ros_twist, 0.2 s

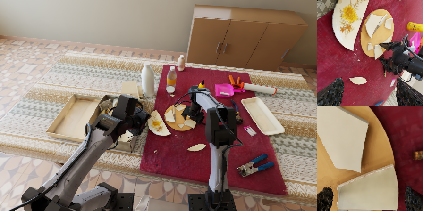R 431 -187 26, 0 0 -100, -56 -83 0, 77. L 293 72 235, 54 -42 -73, 58 -45 68, 56. Camera -90 16 820, 63 0 -78, 1 -100 1

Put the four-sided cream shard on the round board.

right_twist: {linear: {x: 0.000, y: 0.000, z: 0.010}, angular: {x: 0.00, y: -0.02, z: 0.00}}
right_gripper: {position: 0.078}
left_twist: {linear: {x: 0.000, y: 0.000, z: 0.000}, angular: {x: 0.00, y: 0.00, z: 0.00}}
left_gripper: {position: 0.057}
